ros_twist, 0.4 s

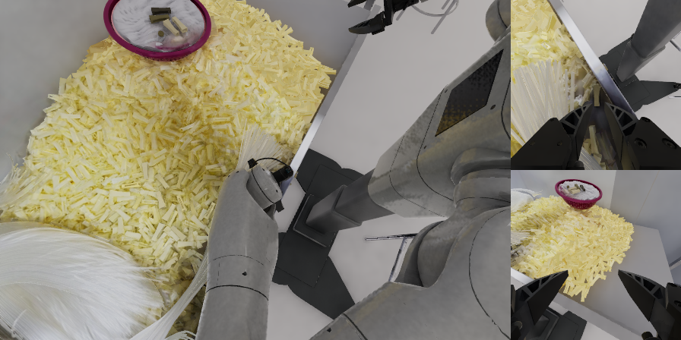R 266 -405 202, 75 32 -58, 40 -92 2, 89. L 261 118 68, -4 -38 -92, -86 49 -16, 30. Camera 217 295 768, 14 -26 -96, -88 -48 0

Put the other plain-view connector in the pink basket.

right_twist: {linear: {x: 0.000, y: 0.000, z: 0.000}, angular: {x: 0.00, y: 0.00, z: 0.00}}
right_gripper: {position: 0.089}
left_twist: {linear: {x: 0.010, y: -0.035, z: -0.094}, angular: {x: 0.01, y: 0.01, z: 0.02}}
left_gripper: {position: 0.029}
